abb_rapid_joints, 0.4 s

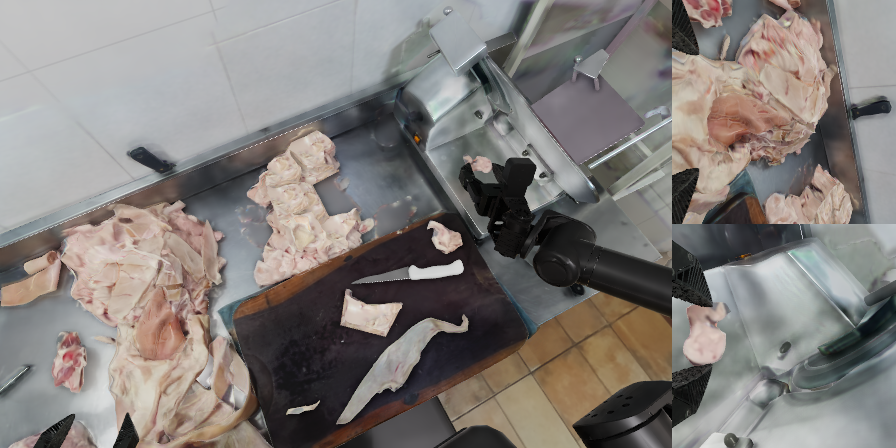R joints -2 -75 29 -111 -87 -7 -52, 515 -493 140, 78 -41 -47, -46 -89 0, 54. L joints 18 20 45 -133 -3 54 -71, 376 424 179, 75 -35 -57, -42 -91 2, 95. Camera 227 33 964, 34 -16 -93, -43 -90 0
T_ROB_R: MoveAbsJ [-1.8,-74.8,28.9,-111.1,-86.8,-6.7,-51.6], vmax, fine, tool0;
T_ROB_R: g_MoveTo 53.8;
T_ROB_L: MoveAbsJ [18.0,20.1,45.0,-133.1,-2.9,54.3,-70.7], vmax, fine, tool0;
T_ROB_L: g_MoveTo 94.6;

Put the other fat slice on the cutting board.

T_ROB_R: MoveAbsJ [-1.8,-74.9,28.9,-111.1,-86.8,-6.8,-51.6], vmax, fine, tool0;
T_ROB_R: g_MoveTo 0.0;
